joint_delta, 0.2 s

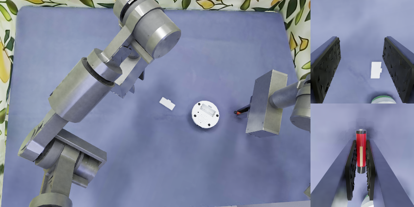R joints 135 -111 48 82 19 -124 -13, 432 -101 41, 5 3 -100, -93 37 -4, 8. L joints -137 -89 135 -89 -42 119 -108, 535 234 111, -4 -5 -100, 78 -62 -1, 40. Camera 293 271 757, 26 -13 -96, -11 -99 10

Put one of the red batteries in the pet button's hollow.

R569491436433598550605493 L500500500500500500500499
